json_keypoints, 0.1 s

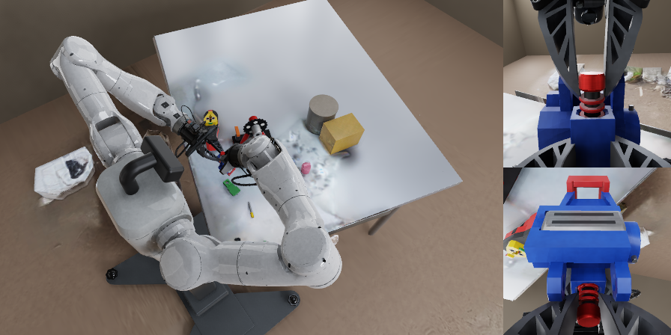R 268 83 280, -13 68 -72, -96 -27 -8, 15. L 265 106 235, 27 -94 -23, -96 -26 -7, 25. Camera -6 -449 1199, 30 41 -86, 81 -59 0
{"right": {"points": [283.9, 1.1, 367.0, 285.0, 87.4, 281.9, 251.1, 77.9, 279.1]}, "left": {"points": [232.8, 218.6, 262.8, 243.4, 100.5, 233.6, 286.8, 112.2, 236.9]}}

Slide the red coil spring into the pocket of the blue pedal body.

{"right": {"points": [283.3, 1.8, 363.1, 277.1, 86.2, 277.5, 257.9, 80.8, 275.9]}, "left": {"points": [232.9, 218.6, 262.7, 255.4, 103.7, 234.6, 274.7, 108.9, 236.0]}}
